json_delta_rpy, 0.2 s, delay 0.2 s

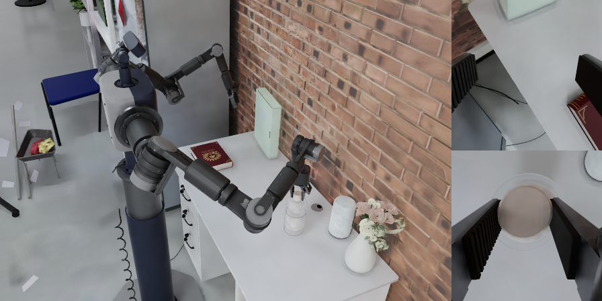R 560 -394 239, 22 22 -95, 68 -73 -1, 37. L 649 448 212, 24 -29 -93, -52 -84 13, 75. Camera -204 -1516 1366, 31 77 -56, 93 -37 0

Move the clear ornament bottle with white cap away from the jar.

{"right": {"position": {"x": -51.8, "y": -25.6, "z": -0.7}, "rotation": {"roll": 0.3, "pitch": -0.1, "yaw": 10.4}, "grip": 0.24}}
